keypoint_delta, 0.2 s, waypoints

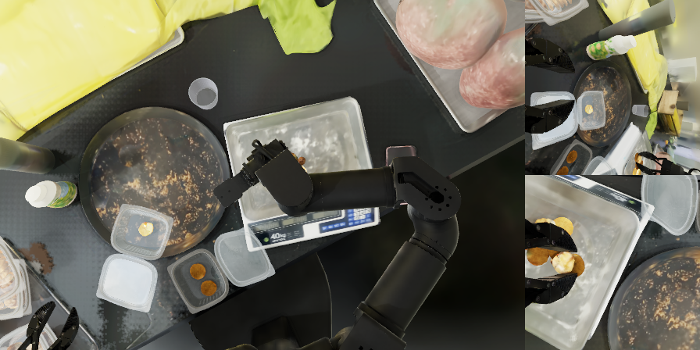R 7 1272 74, 1 100 -2, -60 2 80, 33. L -456 1180 -248, 22 57 79, 96 0 -27, 43. Camera 1396, 0 100 5, 100 0 0

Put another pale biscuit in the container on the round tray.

R500494500496500505504500494 L500500500504500499495500501
